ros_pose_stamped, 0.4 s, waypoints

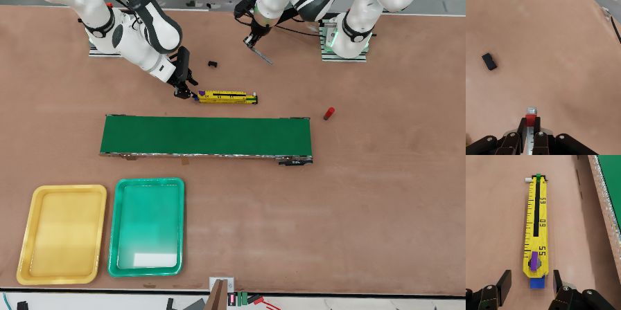R 272 -128 70, 1 57 -82, 100 -2 0, 54. L 106 95 141, -18 -19 -97, -74 68 0, 13. Camera 865 19 1036, -32 1 -95, -1 100 1
right_pose: {position: {x: 0.2720, y: -0.1280, z: 0.0701}, orientation: {x: -0.681, y: -0.668, z: -0.215, w: 0.211}}
right_gripper: {position: 0.0542}
left_pose: {position: {x: 0.1056, y: 0.0948, z: 0.1407}, orientation: {x: 0.399, y: -0.908, z: 0.052, w: 0.120}}
left_gripper: {position: 0.0134}

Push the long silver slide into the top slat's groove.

right_pose: {position: {x: 0.2721, y: -0.1281, z: 0.0700}, orientation: {x: -0.680, y: -0.668, z: -0.215, w: 0.211}}
right_gripper: {position: 0.0539}
left_pose: {position: {x: 0.2245, y: 0.1245, z: 0.1350}, orientation: {x: 0.611, y: -0.782, z: 0.075, w: 0.094}}
left_gripper: {position: 0.0000}
